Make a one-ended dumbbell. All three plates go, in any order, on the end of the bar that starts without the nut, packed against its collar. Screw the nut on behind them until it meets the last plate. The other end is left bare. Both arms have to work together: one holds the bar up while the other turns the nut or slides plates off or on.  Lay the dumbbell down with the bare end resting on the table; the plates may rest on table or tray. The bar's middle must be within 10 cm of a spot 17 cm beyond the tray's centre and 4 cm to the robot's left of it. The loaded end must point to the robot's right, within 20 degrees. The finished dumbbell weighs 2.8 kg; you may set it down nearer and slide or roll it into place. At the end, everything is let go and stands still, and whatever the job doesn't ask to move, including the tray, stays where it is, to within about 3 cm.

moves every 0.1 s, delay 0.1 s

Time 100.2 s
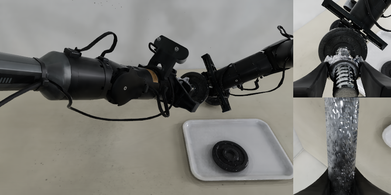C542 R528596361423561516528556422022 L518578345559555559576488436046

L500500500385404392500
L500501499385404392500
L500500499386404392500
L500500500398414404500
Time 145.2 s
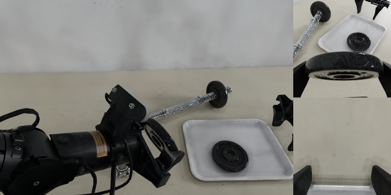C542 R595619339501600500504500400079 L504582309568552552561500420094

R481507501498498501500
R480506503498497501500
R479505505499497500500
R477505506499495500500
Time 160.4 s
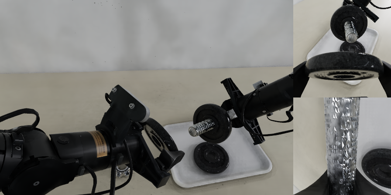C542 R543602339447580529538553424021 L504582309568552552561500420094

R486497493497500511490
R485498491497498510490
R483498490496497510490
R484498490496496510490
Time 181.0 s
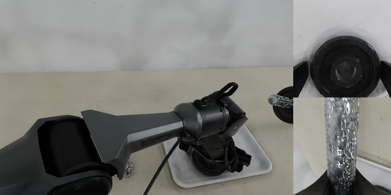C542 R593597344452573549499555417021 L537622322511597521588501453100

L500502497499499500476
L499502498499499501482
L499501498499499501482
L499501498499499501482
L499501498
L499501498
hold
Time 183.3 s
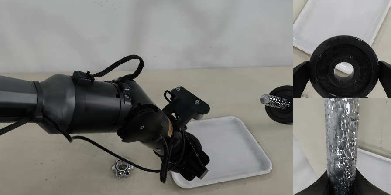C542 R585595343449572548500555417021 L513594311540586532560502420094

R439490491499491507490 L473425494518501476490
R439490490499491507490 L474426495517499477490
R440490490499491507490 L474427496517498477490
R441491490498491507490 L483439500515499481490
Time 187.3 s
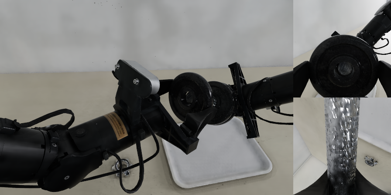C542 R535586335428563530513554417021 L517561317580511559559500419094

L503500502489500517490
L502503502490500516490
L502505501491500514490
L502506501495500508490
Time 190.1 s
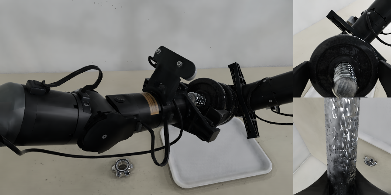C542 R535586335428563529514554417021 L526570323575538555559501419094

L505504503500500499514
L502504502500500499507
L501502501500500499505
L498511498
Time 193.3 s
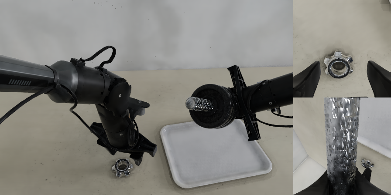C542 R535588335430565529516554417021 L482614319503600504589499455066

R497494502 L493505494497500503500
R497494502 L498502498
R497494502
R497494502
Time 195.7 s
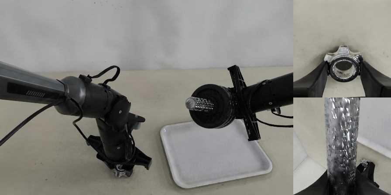C542 R535588335430565529516554417021 L479622316498600500591501458046

R497494502 L501492501502500498490
R498495502500501501490 L502475499505501495490
R498496502501501501490 L504459498509503492490
R498497502501501500490 L512440496515508487490
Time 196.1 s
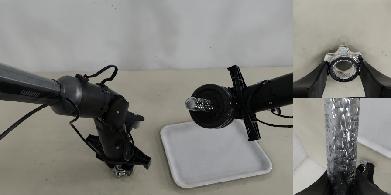C542 R536588335430565529516554417021 L479620316501600503591500458046

R497497502502501500490 L520430494519512484490
R497496502 L526425491521517483490
R497495502 L528424489522519482490
R496493502 L528424488523519482490
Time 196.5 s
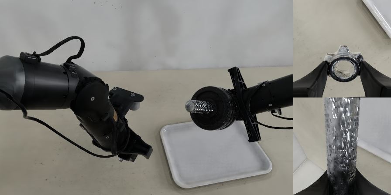C542 R536590335431566530517554418021 L484599314518596521585495447046

R496492502 L528423488523519482490
R496492503 L529422487523518482490
R496492503 L529421487524517481490
R496493502 L531428491524514479490
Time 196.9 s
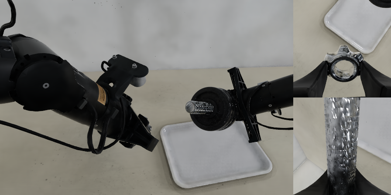C542 R536590335432567530517554418021 L493576311541583537571497430046

R496492502 L533435496524512478490
R496492503 L534452506523508476490
R496492503 L535464512522505474490
R496492503 L527474511516502479490
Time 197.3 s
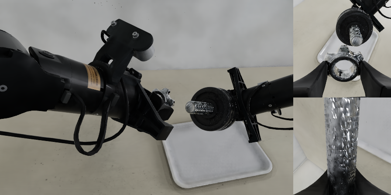C542 R536590335431567530517554418021 L503560312562561549562501421046

R496492503 L520481508511501485490
R496492503 L512486503467477464490
R496492503 L507490501426455439490
R496492503 L504491499394439419490
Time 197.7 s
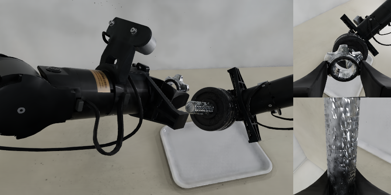C542 R536590335431567530517554418021 L508557315570546554568477431046

R497492503 L503492500383433412490
R497492503 L502493499380432412490
R496492503 L502493499379432412490
R496492502 L502492499379433412490
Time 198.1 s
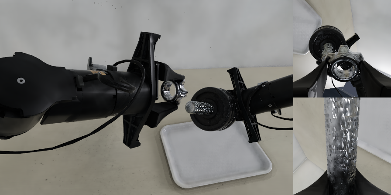C542 R536590335431567530518554418021 L509556315572544553505420560046

R496492502 L503492499387437416490
R496492503 L504491498419455440490
R496492503 L504490498455476465490
R496492503 L505489497482492484490
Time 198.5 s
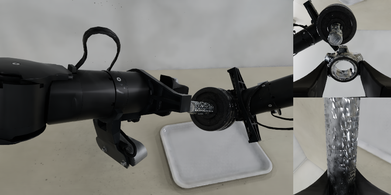C542 R536590335431567530518554418021 L508556316571543555430536562046

R496492503 L506489497495499493490
R496492503 L506489496498501496490
R496492503 L506489496499502497490
R496492503 L506489497500502497490
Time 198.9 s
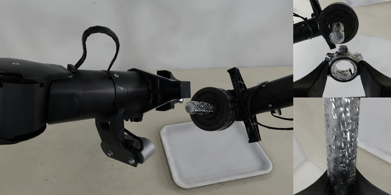C542 R536590335431567530518554418021 L508556316571543556430546554046

R496492503 L506490497500502497490
R497492503 L505492496
R496492503 L504495496
R496492503 L503497496
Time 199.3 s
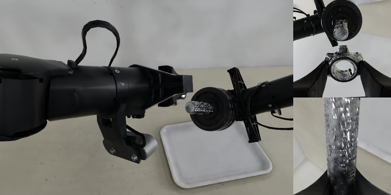C542 R536590335431567530518554418021 L509554316572542555431548554046

R496492503 L501498498
R497492503 L500498499
R496492503
R496492503
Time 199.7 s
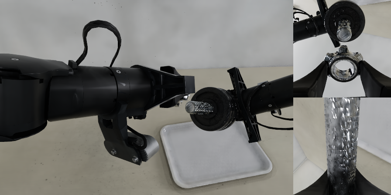C542 R536590335431567530518554418021 L510554315573542554432548555046

R496492502
R496492503 L504507498499501502490
R496492503 L509515496498502503490
R496492503 L514523495497503505490
R496492503 L516529495496503506490
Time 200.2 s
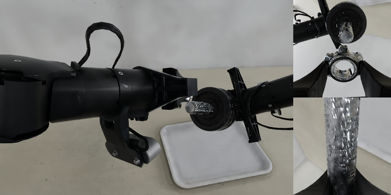C542 R536590335431567530518554418021 L511555315573542553432548556046

R497492503 L513524498496502505490
R497492503 L509517501498501503490
R496492503 L507511504
R496492503 L506509504499500502490
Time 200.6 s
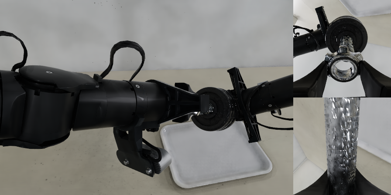C542 R536590335431567530518554418021 L515561314573547550431547556046

R496492503 L506509504
R496492503 L506510504
R496492503 L506510504
R496492503 L506510504
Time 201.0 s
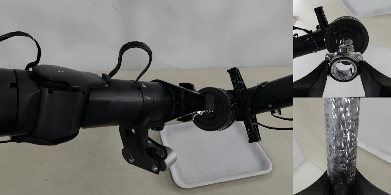C542 R536590335431567530518554418021 L517562315572548550431547556046

R496492503 L504509503
R496492502 L503508502499500502490
R495491501 L503508502508506507490
R494491501 L502507502517511513490
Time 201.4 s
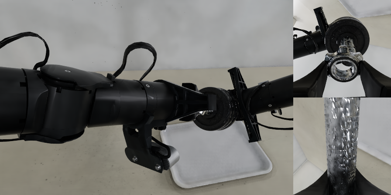C542 R537590335432567531517555418021 L517563316572548550431546556046

R494491500 L502507502539526528490
R494491500 L502507502558538540490
R494491500500500503490 L501507503577550552490
R493491500500500503490 L500507503587557559490
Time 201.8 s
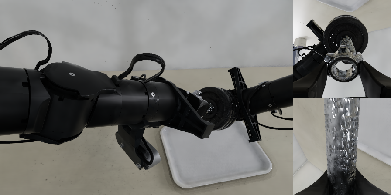C542 R537590336433567531517555418021 L518563315573548548447496585046

R493491500500500503490 L500507503593560563490
R493490499500499503490 L500507505596561563490
R493490499501499503490 L499505507597561563490
R493490499501499503490 L500504507597562563490
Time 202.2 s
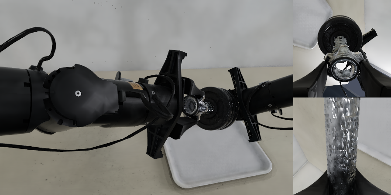C542 R537590336433568531516554418021 L519565313572552546536415540046

R492490499501499503490 L500503506597562562490
R492490499501499503490 L501502506597563562490
R492490499501499504490 L501501506606569567504
R492490499501499504490 L502501505613575572500
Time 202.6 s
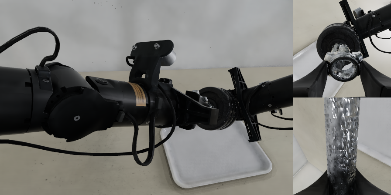C542 R537590336433568532516554418021 L518566314569553549566482427046

R492490498501499504490 L503501504618580576500
R492489499501499504490 L504501502619582577500
R492489499501499504490 L505501501619582578500
R492489499501499504490 L506501499618582579500
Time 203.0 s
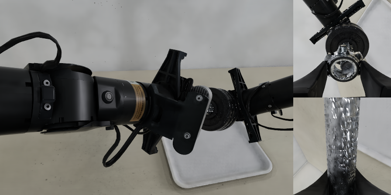C542 R537591336433568531517554418021 L517565316569550552458587472046

R492489499501499504490 L505503498617582580500
R492489499501499504490 L504505497604572571500
R492489499501499504490 L503507497579556556500
R492489499501499504490 L502508498544532533500
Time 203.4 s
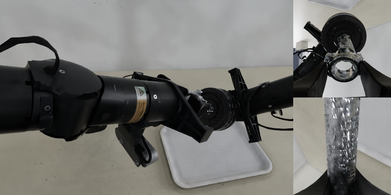C542 R537591336433568531517554418021 L519563315573548549451486586046

R492489499501499504490 L501508499519515516500
R492489499501499504490 L500508500505505507500
R492489499501499504490 L500508500501503504500
R492489500501499504490 L501508500500502504500
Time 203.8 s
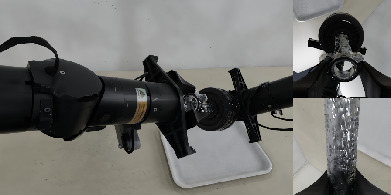C542 R537591336433568531517554418021 L519563315573548548473456586046

R492489499501499504490 L501508500500502503500
R492489499501499504490 L500507500499501503500
R492489499501499504490 L500507500
R491488499500499504490 L500505500
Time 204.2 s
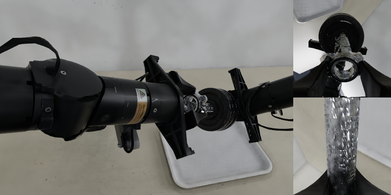C542 R538591336434568532517555418021 L519564315573549548474455586046

R491488499500499504490 L500504500
R491487498500499505490 L500503500
R490487498500498505490 L500502499
R490487498500498505490
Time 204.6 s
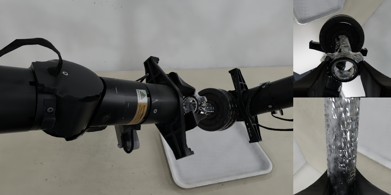C542 R538591336434568532517555418021 L519564315573549547475455586046

R490487498500498505490
R490487498500498505490 L500501499461474475490
R490487498500498505490 L499501499422449449490
R490487498500498505490 L498501499392428429490
R489487498500498505490 L498500499381421422490
R489487498500498505490 L498500498378419420490
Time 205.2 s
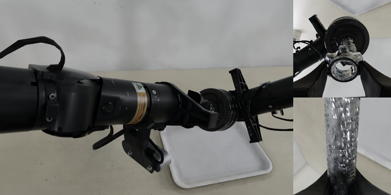C542 R538591336435568532517555418021 L519565316572549549431544557046

R489487498500498505490 L498499497378419419490
R489486498500498505490 L499498496378419419490
R489486498500499505490 L499497496378419418490
R489486498500499505490 L500496496378419418490
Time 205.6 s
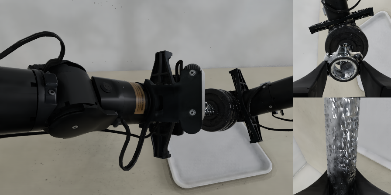C542 R538591336434568532517555418021 L517566317569552551512561421046

R489486499500499505490 L500495496379418418490
R489487499500498505490 L500494497379418418490
R489487499501498505490 L500493497380418418490
R489486499501499505490 L499493498380418418490
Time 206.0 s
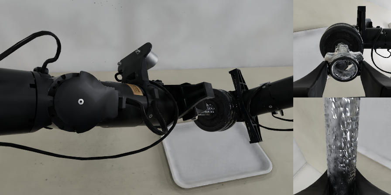C542 R538591336434568531517554418021 L517567315570554547565425489046

R490487500501499504490 L499492499381418419490
R493487501501500504490 L498492499381418419490
R494488502501500504490 L498492499395427429490
R494488502501500503490 L499492498419444444490
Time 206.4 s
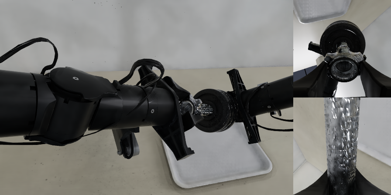C542 R536591335433568530518554418021 L518566315572551547455482587046

R495488502501500503490 L497490496454468467490
R495488503501501503490 L496488494480485483490
R495488503501501503490 L495487493494495492490
R495488503501501503490 L494486492498498495490
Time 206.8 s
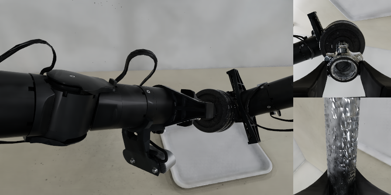C542 R536591335433568530518554418021 L517566316571551550430542557046

R496488503502500503490 L494486492499499495490
R496488503502500503490 L494485491499499495490
R496488503502500503490 L493481494500499494490
R496488503502500503490 L492477497501498493490
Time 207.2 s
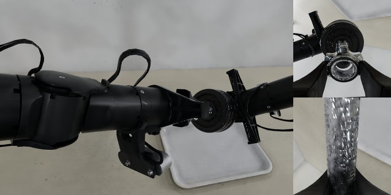C542 R536591335433568530518554418021 L515565315571550550430543556046

R496488503502500503490 L491474499502498493490
R496488503502500503490 L491473500502497493490
R496488503502501503490 L490473501502497493490
R496488503502501503490 L489473502502497493490
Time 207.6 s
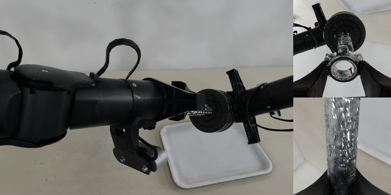C542 R536591335432568529518554418021 L513560315572546552431545556046

R496488503502501503490 L491479501501497494490
R496489503502500503490 L494484499500498495490
R496489503501500503490 L496488497500499496490
R496488503501501503490 L497490497500499496490
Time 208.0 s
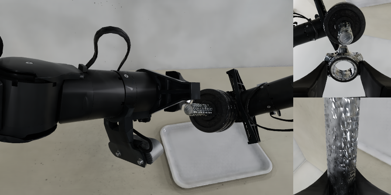C542 R536591335432568529518554418021 L511557316572543554431546556046

R496488503501501503490 L497490498500499496490
R496489503501501503490 L497489498500499496490
R496489503502501503490 L498491498500500497490
R496489503502501503490 L499495499
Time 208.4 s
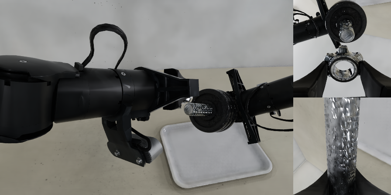C542 R536591335432568529518554418021 L511555315573542554431547555046

R496489503502500503490
R496489503501501503490
R496489503501501503490 L501500498
R496489503501501503490 L501500498
R496489503501501503490
R496489503501501503490
R496489503501501503490
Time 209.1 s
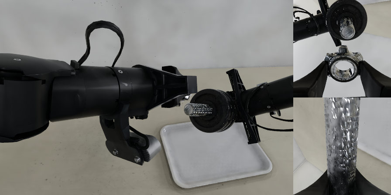C542 R536591335432568529518554418021 L510554315573541555431548555046

R496489503501501503490
R496489503501501503490
R496489503501501503490
R496488503501501503490 L503510499499500502490
R496489503501501503490 L505520498497501504490
R496489503501501503490 L507528498496501506490
R496489503501501503490 L509535498495501507490
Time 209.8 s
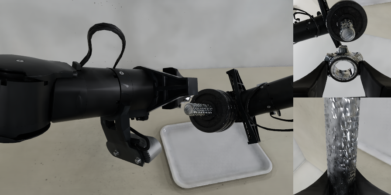C542 R536591335432568529518554418021 L511556315573543554431548555046

R496489503501501503490 L509528498496501506490
R496489503501501503490 L508519500498501504490
R496489503501501503490 L507512502
R496488503502501503490 L508508503
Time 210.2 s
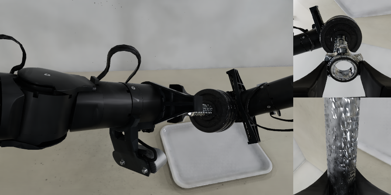C542 R536591335432568529518554418021 L512563315571549551429546554046

R496489503501501503490 L509506504
R496489503501501503490 L510504505500500500490
R496489503501501503490 L510504504
R496489503501501503490 L509505504
